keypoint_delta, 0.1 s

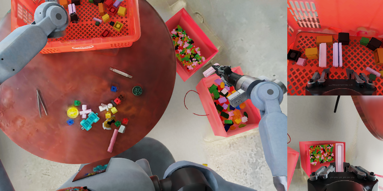R 304 1002 304, -33 76 56, -49 -65 59, 18. L -306 946 501, -7 89 45, 99 0 16, 42. Camera 1561, 0 98 18, 100 0 0

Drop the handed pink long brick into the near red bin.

R533555499509500499527527481 L498500500504500502495500500
